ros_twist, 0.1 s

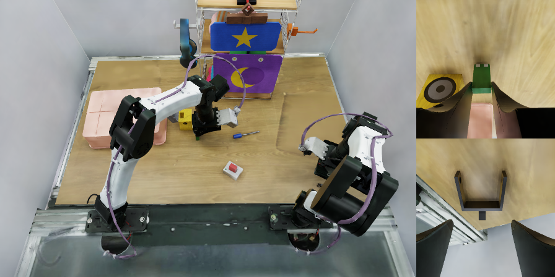R 129 -438 74, 0 0 -100, 90 -44 0, 82. L 318 28 52, 0 -9 -100, -100 -4 0, 25. Camera -167 -19 861, 49 2 -87, -1 -100 -2

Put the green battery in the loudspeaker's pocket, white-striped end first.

right_twist: {linear: {x: 0.000, y: 0.000, z: 0.000}, angular: {x: 0.00, y: 0.00, z: 0.00}}
right_gripper: {position: 0.082}
left_twist: {linear: {x: 0.003, y: -0.002, z: 0.006}, angular: {x: 0.00, y: 0.00, z: 0.00}}
left_gripper: {position: 0.000}
